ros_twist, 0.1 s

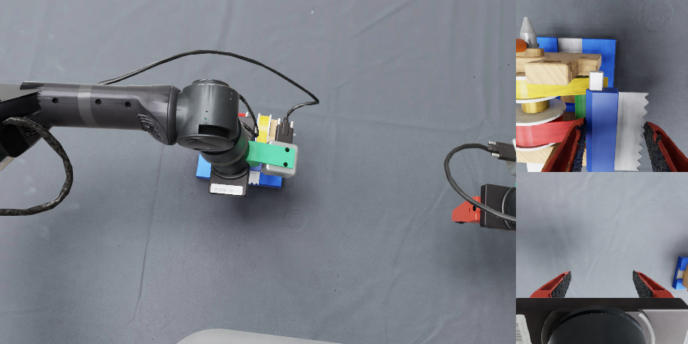R 333 -247 186, 1 18 -98, 2 98 18, 80. L 394 86 113, 0 -13 -99, -100 3 -1, 40. Camera 206 41 921, 22 2 -97, 9 -100 0

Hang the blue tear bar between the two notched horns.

right_twist: {linear: {x: 0.000, y: 0.000, z: 0.000}, angular: {x: 0.00, y: 0.00, z: 0.00}}
right_gripper: {position: 0.080}
left_twist: {linear: {x: 0.009, y: -0.001, z: -0.002}, angular: {x: 0.00, y: 0.00, z: 0.00}}
left_gripper: {position: 0.000}
